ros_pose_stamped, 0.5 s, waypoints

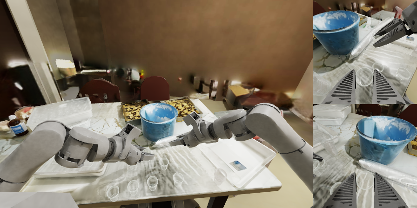R 257 -76 114, 53 48 -70, 67 -74 0, 52. L 177 63 114, 54 -47 -70, -65 -76 0, 51. Base. Camera -242 25 586, 89 -1 -46, -1 -100 0
right_pose: {position: {x: 0.2567, y: -0.0763, z: 0.1140}, orientation: {x: -0.860, y: -0.334, z: -0.360, w: 0.138}}
right_gripper: {position: 0.0520}
left_pose: {position: {x: 0.1769, y: 0.0632, z: 0.1144}, orientation: {x: 0.864, y: -0.322, z: 0.363, w: 0.135}}
left_gripper: {position: 0.0513}
base: {forward: 0.0000, left: 0.0000, turn_left: 0.000}

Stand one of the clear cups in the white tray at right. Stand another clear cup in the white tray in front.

right_pose: {position: {x: 0.2276, y: -0.2199, z: 0.1375}, orientation: {x: -0.901, y: -0.199, z: -0.378, w: 0.082}}
right_gripper: {position: 0.0465}
left_pose: {position: {x: 0.2036, y: 0.2530, z: 0.1390}, orientation: {x: 0.908, y: -0.158, z: 0.383, w: 0.068}}
left_gripper: {position: 0.0451}
base: {forward: -0.0001, left: 0.0000, turn_left: 0.000}
